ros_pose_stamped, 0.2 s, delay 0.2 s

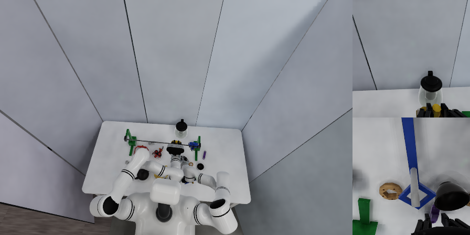R 427 -68 23, 62 18 -77, -28 96 0, 24. L 451 -35 243, 86 1 -50, -2 -100 -5, 15. Camera -103 -35 1409, 54 1 -84, 6 -100 3
right_pose: {position: {x: 0.4273, y: -0.0679, z: 0.0226}, orientation: {x: -0.135, y: 0.930, z: 0.048, w: 0.338}}
right_gripper: {position: 0.0235}
left_pose: {position: {x: 0.4515, y: -0.0354, z: 0.2430}, orientation: {x: -0.866, y: 0.022, z: -0.498, w: 0.018}}
left_gripper: {position: 0.0149}

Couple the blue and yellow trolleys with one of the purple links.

right_pose: {position: {x: 0.4332, y: -0.0650, z: 0.0176}, orientation: {x: -0.134, y: 0.930, z: 0.050, w: 0.339}}
right_gripper: {position: 0.0228}
left_pose: {position: {x: 0.4513, y: -0.0354, z: 0.2427}, orientation: {x: -0.867, y: 0.021, z: -0.498, w: 0.018}}
left_gripper: {position: 0.0000}
